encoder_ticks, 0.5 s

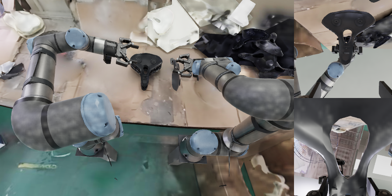R joints -88 -95 -124 -89 176 38, 405 -156 258, -8 99 -6, -97 -9 -23, 62. L joints -70 -77 -114 -127 24 -29, 390 44 352, 4 -96 -27, 98 -1 18, 88. Camera -172 -22 959, 46 1 -89, 6 -100 2
1047,964,639,1039,4048,2485,62,1256,1171,754,599,2320,1718,88

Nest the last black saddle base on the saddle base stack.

1276,1043,612,847,4385,2346,22,1256,1171,754,600,2320,1718,87
